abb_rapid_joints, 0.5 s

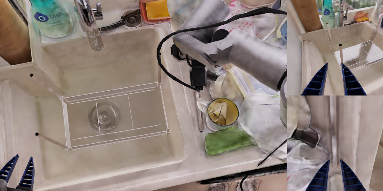R joints -88 -38 89 -55 93 -68 -44, 524 -190 7, 11 -12 -99, 13 99 -11, 23. L joints 58 61 16 -143 -154 -5 -113, 295 293 119, 85 -31 -42, -34 -94 1, 31. Camera 188 22 910, 26 -5 -96, -19 -98 0
T_ROB_R: MoveAbsJ [-88.3,-37.9,88.5,-54.6,92.9,-68.3,-43.7], vmax, fine, tool0;
T_ROB_R: g_MoveTo 23.2;
T_ROB_L: MoveAbsJ [58.2,60.7,16.4,-143.3,-153.9,-5.2,-113.0], vmax, fine, tool0;
T_ROB_L: g_MoveTo 30.5;

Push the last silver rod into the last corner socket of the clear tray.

T_ROB_R: MoveAbsJ [-87.4,-36.3,88.8,-52.8,93.3,-67.3,-43.8], vmax, fine, tool0;
T_ROB_R: g_MoveTo 22.5;
T_ROB_L: g_MoveTo 30.9;
